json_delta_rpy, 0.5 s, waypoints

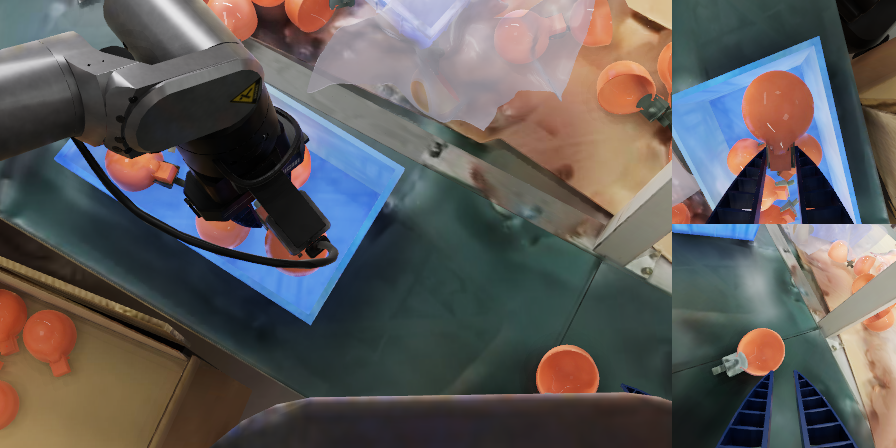R 188 -279 89, 73 20 -65, 54 -75 38, 20. L 388 73 123, -12 -13 -98, -65 76 -2, 26. Camera 122 5 930, 29 -1 -96, -2 -100 0

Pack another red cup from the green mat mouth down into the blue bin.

{"right": {"position": {"x": 18.2, "y": 7.1, "z": -19.5}, "rotation": {"roll": -1.3, "pitch": 2.9, "yaw": -11.1}}, "left": {"position": {"x": 0.2, "y": 3.8, "z": -38.1}, "rotation": {"roll": 0.0, "pitch": -2.1, "yaw": -0.7}, "grip": 0.00}}
